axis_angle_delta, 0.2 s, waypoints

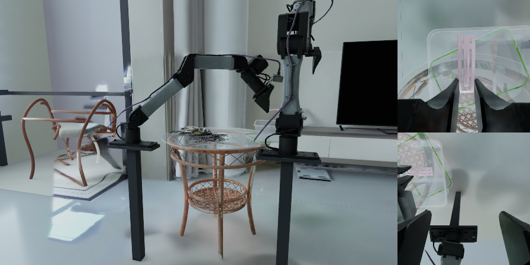R 271 -353 305, 47 -1 -88, 0 -100 2, 87. L 295 -220 138, 11 -68 -73, -99 -3 -12, 18. Camera -959 -281 252, 94 29 -18, 30 -95 0

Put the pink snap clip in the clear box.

right position: 0.0 0.0 0.0
left position: 0.2 -0.1 -2.5; rotation: 0.87 0.49 0.00 2.5; gripper: 0.6
